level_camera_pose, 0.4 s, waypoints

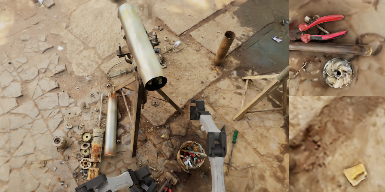R 378 1351 513, 0 89 46, 100 0 0, 25. L -6 1247 49, 41 87 -29, -58 0 -81, 74. Camera 1387, 1 89 46, 100 -1 0
R594838378500589546600500500025 L499812262541587471442500419074

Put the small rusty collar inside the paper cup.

R595841381500588547600500500024 L498812262541587471442500419074
